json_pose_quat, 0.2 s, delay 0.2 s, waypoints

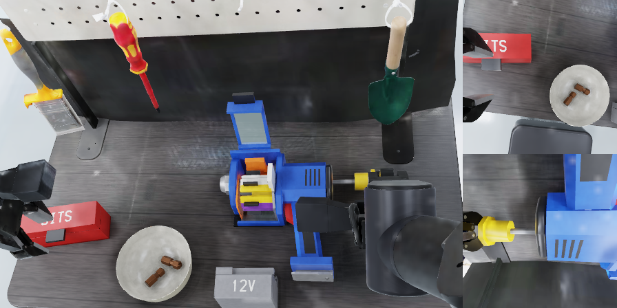R 584 -237 41, 71 2 -70, 70 3 71, 0. L 437 291 117, 3 -18 -98, -98 -18 0, 50. Camera 154 -200 856, 49 23 -84, 12 -97 -19
{"right": {"position": [0.584, -0.237, 0.041], "rotation": [0.270, 0.638, 0.666, 0.276], "gripper": 0.000}, "left": {"position": [0.437, 0.291, 0.117], "rotation": [0.058, 0.766, -0.636, 0.071], "gripper": 0.050}}

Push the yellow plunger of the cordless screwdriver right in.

{"right": {"position": [0.582, -0.198, 0.042], "rotation": [0.259, 0.643, 0.663, 0.281]}, "left": {"rotation": [0.056, 0.768, -0.634, 0.070]}}
